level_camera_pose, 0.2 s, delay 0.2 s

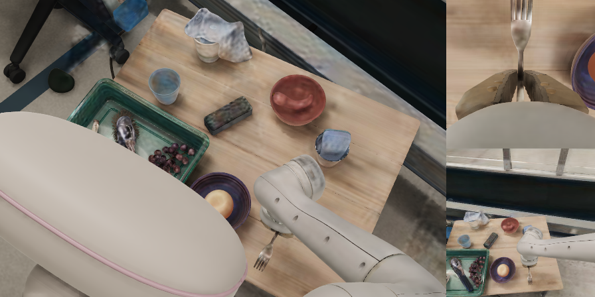R 126 1228 366, 0 100 0, -89 0 47, 8. Camera 1310, 0 91 42, 100 0 0
R532807341500600500411500547008

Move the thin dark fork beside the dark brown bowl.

R532813341500600500412500547000
